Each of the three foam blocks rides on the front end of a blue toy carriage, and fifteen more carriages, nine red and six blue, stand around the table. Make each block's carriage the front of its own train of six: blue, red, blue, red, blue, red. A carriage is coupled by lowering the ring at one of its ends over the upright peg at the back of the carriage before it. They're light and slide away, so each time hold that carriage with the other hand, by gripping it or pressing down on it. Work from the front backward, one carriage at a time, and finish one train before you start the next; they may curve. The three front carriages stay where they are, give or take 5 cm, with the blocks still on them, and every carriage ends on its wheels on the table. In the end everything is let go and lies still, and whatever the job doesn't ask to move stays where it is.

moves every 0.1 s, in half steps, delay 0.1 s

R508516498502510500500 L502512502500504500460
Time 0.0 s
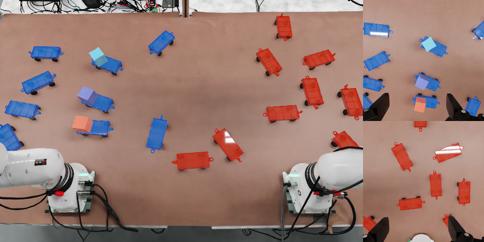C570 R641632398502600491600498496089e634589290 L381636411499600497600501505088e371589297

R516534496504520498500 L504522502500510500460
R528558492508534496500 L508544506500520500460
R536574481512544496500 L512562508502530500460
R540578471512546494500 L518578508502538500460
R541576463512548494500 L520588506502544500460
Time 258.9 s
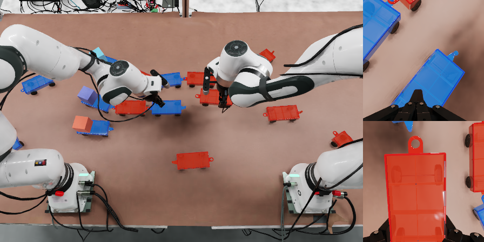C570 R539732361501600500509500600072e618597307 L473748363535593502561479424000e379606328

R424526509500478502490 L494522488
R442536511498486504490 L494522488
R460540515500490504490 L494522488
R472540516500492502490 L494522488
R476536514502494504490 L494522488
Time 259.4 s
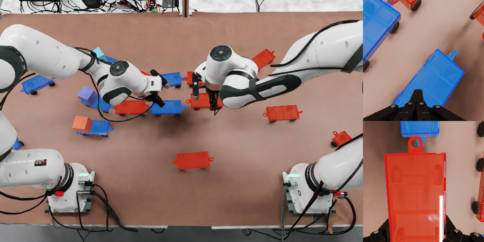C570 R531738360502600499499501600072e615602315 L473748363535593502561479424000e379606328

R474530512502496504490 L494522488
R476518512502496506490 L494522488
R478514514504498506490 L494522488
R480514514504498506490 L494522488
R482516514504498506490 L494522488
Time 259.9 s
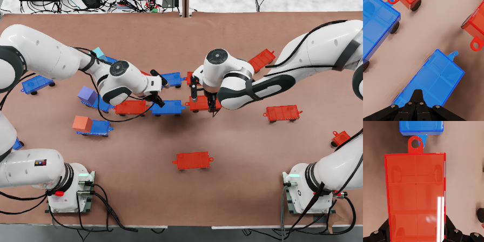C570 R530742360502600498498502600072e613605319 L473748363535593502561479424000e379606328

R482518512504498506490 L494522488
R482518512504498506490 L494522488
R482514512504498506490 L494522488
R482508512504498506490 L494522488
R480502514504498506490 L494522488
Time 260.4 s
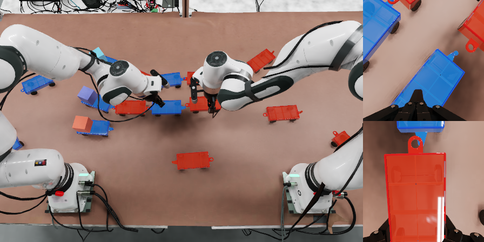C570 R530745360503600498498502600072e613607320 L473748363535593502561479424000e379606328

R480500514504498506490 L494522488
R482500514504498506490 L494522488
R482500512504498506490 L494522488
R484500512504498506490 L494522488
R484500512504498506490 L494522488
R484500512504498506490 L494522488
R484500512504498506490 L494522488
R484500512504498506490 L494522488
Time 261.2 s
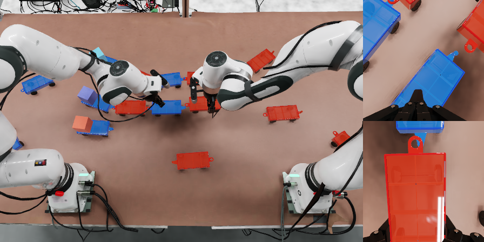C570 R529745360502600499497501600072e612607321 L473748363535593502561479424000e379606328

R486502508 L494522488
R490502506 L494522488
R494502502 L494522488
L494522488
L494522488
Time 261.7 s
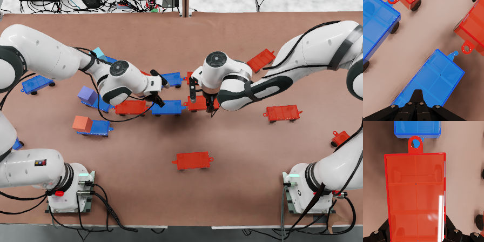C570 R528745361500600500497500600072e612608321 L473748363535593502561479424000e379606328

L494522488
L494522488
R500510502 L494522488
R502520500 L494522488
R502528500 L494522488
R502530500 L494522488
R500528498 L494522488
